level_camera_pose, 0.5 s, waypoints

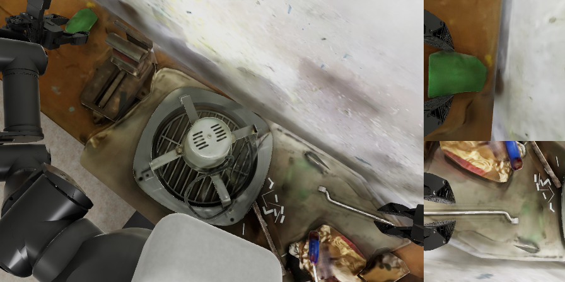R 446 1048 2, -47 87 18, 36 0 93, 25. L -403 1078 566, 35 77 54, 84 0 -54, 70. Camera 1105, 0 98 20, 100 0 0
R611762251453587518536500593025 L399770392535577554584500446070

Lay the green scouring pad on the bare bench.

R610772251453587517536500593021 L399774392535576554584500446050
